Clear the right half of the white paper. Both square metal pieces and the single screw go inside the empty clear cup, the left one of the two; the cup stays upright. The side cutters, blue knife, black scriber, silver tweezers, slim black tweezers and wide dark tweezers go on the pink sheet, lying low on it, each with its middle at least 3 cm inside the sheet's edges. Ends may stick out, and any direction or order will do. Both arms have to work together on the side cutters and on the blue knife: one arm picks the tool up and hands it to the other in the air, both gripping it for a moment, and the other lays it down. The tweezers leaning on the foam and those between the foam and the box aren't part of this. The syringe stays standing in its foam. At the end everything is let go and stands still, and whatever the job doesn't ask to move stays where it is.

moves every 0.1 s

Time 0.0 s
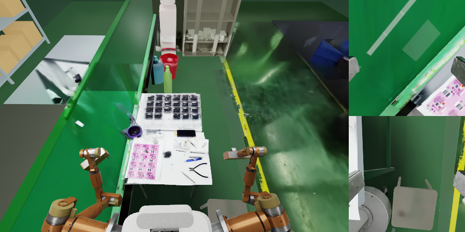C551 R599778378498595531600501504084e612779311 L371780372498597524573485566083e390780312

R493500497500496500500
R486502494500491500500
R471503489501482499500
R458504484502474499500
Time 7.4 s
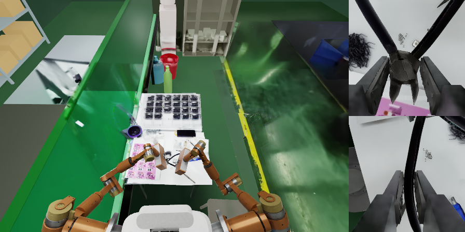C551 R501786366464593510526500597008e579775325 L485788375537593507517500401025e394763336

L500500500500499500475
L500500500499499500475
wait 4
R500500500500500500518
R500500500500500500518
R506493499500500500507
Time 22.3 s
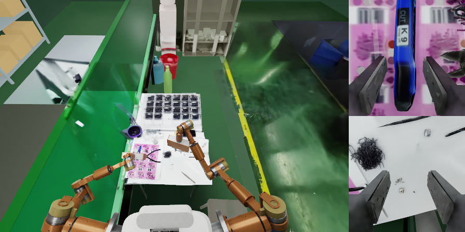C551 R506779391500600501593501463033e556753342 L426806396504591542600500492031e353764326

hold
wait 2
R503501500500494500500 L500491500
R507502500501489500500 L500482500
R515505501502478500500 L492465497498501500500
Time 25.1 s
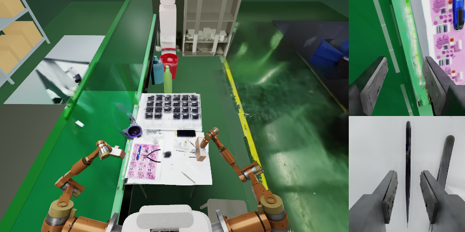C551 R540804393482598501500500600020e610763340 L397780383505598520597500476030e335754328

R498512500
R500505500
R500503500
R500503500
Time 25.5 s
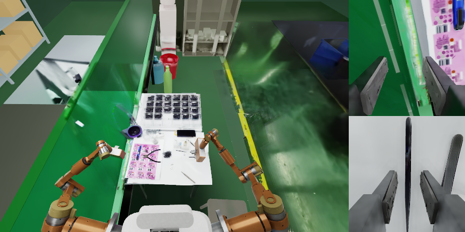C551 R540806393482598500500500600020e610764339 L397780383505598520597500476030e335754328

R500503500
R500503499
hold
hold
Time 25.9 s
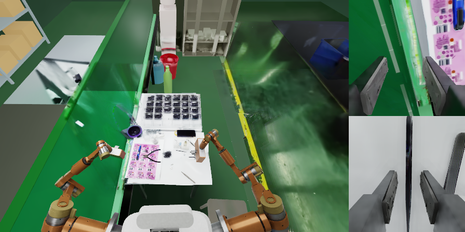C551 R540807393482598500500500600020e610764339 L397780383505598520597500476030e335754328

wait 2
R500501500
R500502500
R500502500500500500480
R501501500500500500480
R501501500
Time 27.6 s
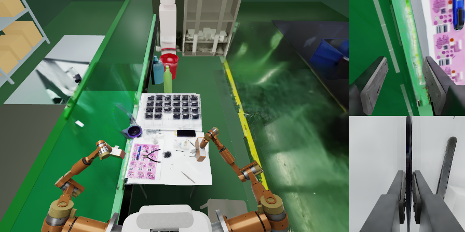C551 R539799392483599500501500600004e608763341 L397780383505598520597500476030e335754328

R463471494501501501496
R444491490
R436497487500501502496
R437499487
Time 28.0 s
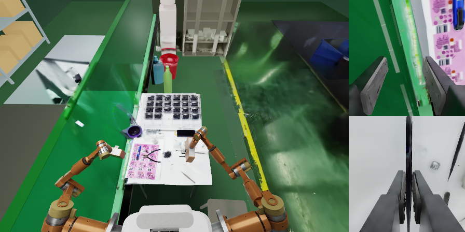C551 R516794387481598501503500600004e592761344 L397780383505598520597500476030e335754328

R437499487500501501496e447501496
R437499487500501501496e446499493
R437499486500501502496
R437499487
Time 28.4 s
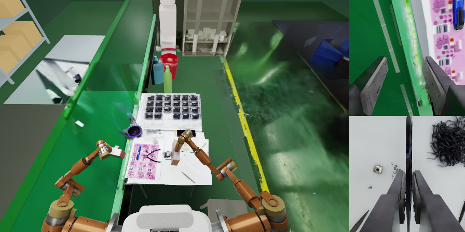C551 R490794382479598501505500600004e571760342 L397780383505598520597500476030e335754328

R437499487500501502496
R437498487
R438499487500501501496
R437498487501502501496
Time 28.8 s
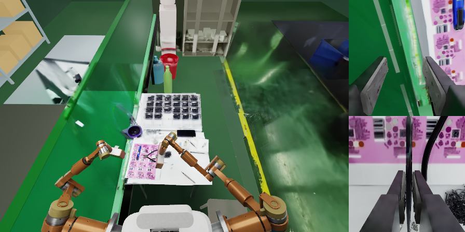C551 R464794376477597501508500600004e552754340 L397780383505598520597500476030e335754328

R448510489
R457522491500500501496
R476523494
R493518498
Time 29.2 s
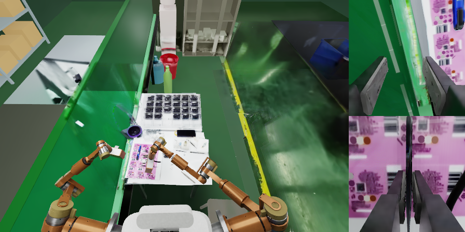C551 R449802373476597502508500600004e541750336 L397780383505598520597500476030e335754328

R499511499
R500506500
R500503500
hold
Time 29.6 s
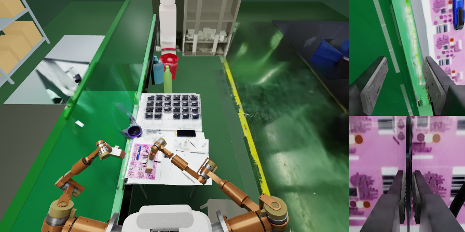C551 R449804373476597502508500600004e541750335 L397780383505598520597500476030e335754328

hold
hold
hold
R500499500500500500514
R500499500500500500506
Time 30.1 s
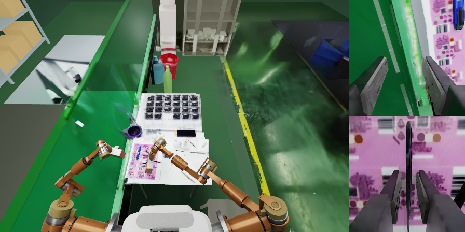C551 R449804373476597502508500600012e541750335 L397780383505598520597500476030e335754328

hold
hold
hold
hold
R500491500
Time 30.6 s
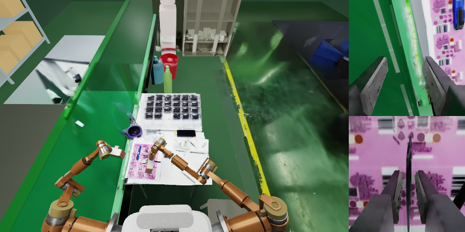C551 R449804373476597502508500600011e541750335 L397780383505598520597500476030e335754328

R500481500
R515471505
R531465510
R550480517500501499513
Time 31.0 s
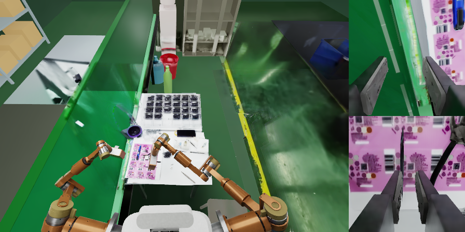C551 R458792376476597502508500600015e547750339 L397780383505598520597500476030e335754328

R562496521500501499513
R566501521500500499500
R567502520500500498500
R567501521
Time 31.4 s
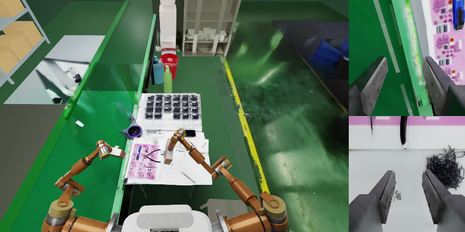C551 R485792385478598502508499600023e566757344 L397780383505598520597500476030e335754328

R565501521500501498500
R567501521
R567501520
R567501520499501498500e541505499
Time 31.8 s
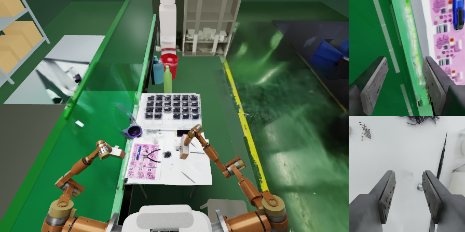C551 R514792394480598502508499600023e586759346 L397780383505598520597500476030e335754328

R567501521e539503498
R562505519
R559508518500501499500
R534514511
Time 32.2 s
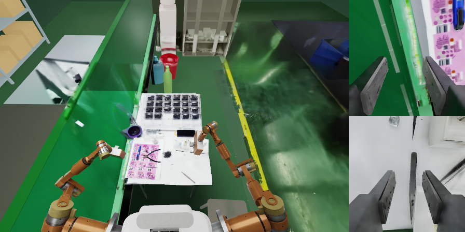C551 R538794402482598502509500600023e601760345 L397780383505598520597500476030e335754328

R511520504
R501513500
R500503500
hold
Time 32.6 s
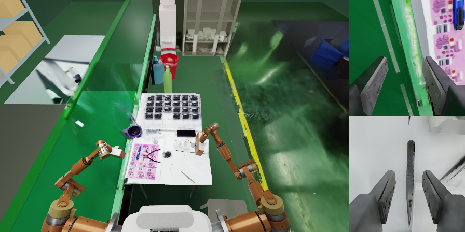C551 R539799403482598501510500600023e603761344 L397780383505598520597500476030e335754328

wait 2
R499507501
R497515503500502500500
R497518502
R497518500
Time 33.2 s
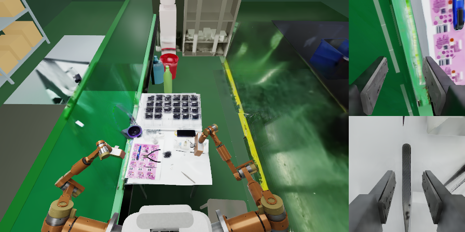C551 R538804404482598502511500599023e602762343 L397780383505598520597500476030e335754328

R498512500
R500506500
R500503500
R500502500
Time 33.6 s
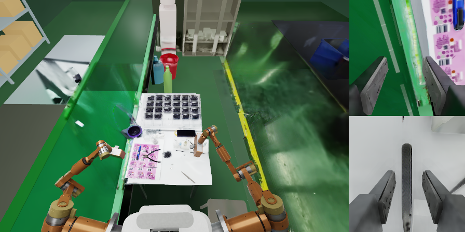C551 R538807404482598502511500599023e602763342 L397780383505598520597500476030e335754328

R500502500
R500503500
R500502500500500499477
R500500500500500499477
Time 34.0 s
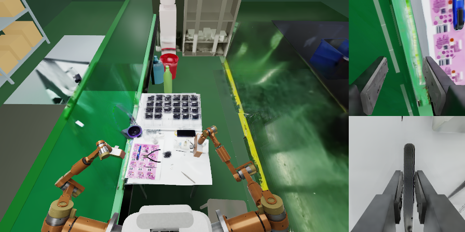C551 R538807404482598502511500599009e602763342 L397780383505598520597500476030e335754328

R500500500500500500492
R501500500500500500492
R501500500500500500492
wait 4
R501491500
R502483500
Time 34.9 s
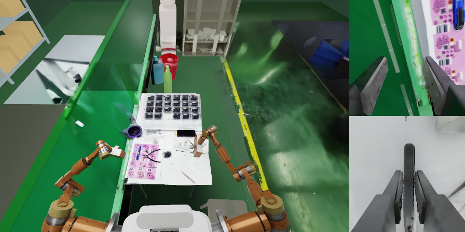C551 R538806403483599502511500599009e601763342 L397780383505598520597500476030e335754328

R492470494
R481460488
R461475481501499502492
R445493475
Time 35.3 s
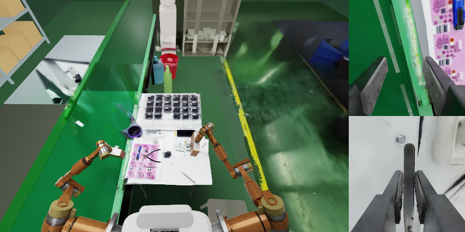C551 R527794398481598503511499599009e594761344 L397780383505598520597500476030e335754328

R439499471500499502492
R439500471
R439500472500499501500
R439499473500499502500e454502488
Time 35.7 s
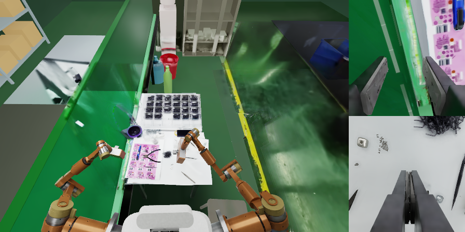C551 R501794385480598502510500599000e578763341 L397780383505598520597500476030e335754328

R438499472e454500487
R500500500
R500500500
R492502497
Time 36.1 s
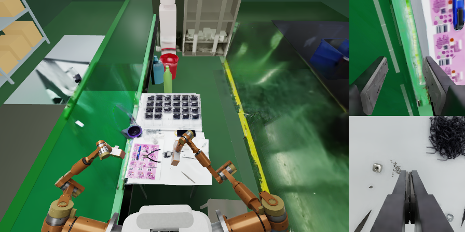C551 R493794381479598502510500599000e571763339 L397780383505598520597500476030e335754328

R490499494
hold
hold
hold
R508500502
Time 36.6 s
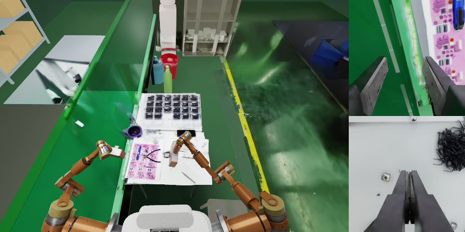C551 R491794380478598502509500600000e570763338 L397780383505598520597500476030e335754328

R515500503500501500500
R532498509500502501500
R547498512500503502500
R558498515501503501524
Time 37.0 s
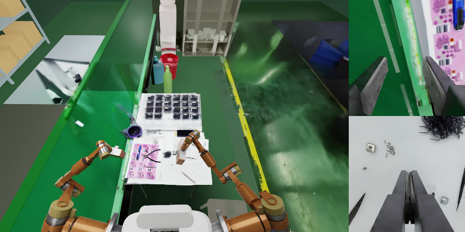C551 R506793385477597504513499599006e580765338 L397780383505598520597500476030e335754328

R561498515500503501524
R555503515500503502510
R550508514500503502500
R528514508
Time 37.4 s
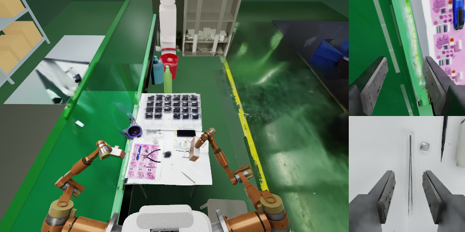C551 R528795391475597504517500599024e596767337 L397780383505598520597500476030e335754328

R508517503
R500510500
R500503500
hold
